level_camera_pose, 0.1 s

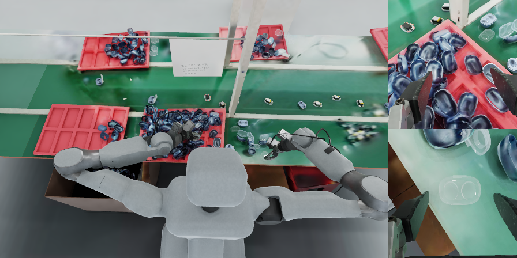R 421 1200 479, -22 97 14, 54 0 84, 75. L 14 1052 561, 51 64 57, 74 0 -67, 64. Camera 1247, 0 88 47, 100 0 0
R605800370478597514554500584075 L504763390551564557574500433064

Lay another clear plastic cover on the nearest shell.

R605804370478596514553500585074 L504763390551564557574500433065
